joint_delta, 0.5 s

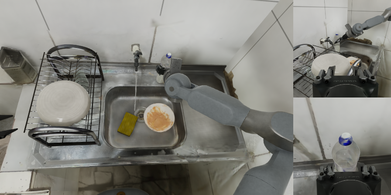R joints 31 48 -83 92 124 -7 49, 718 -227 125, 79 -8 -61, -10 -100 0, 61. L joints -11 28 44 -110 -76 13 68, 345 317 321, 45 -81 -37, -87 -48 1, 46. Camera 147 -1 864, 46 -14 -88, -6 -99 12

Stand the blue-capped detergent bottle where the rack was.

R530492513510521469514459 L500500500500500500500501
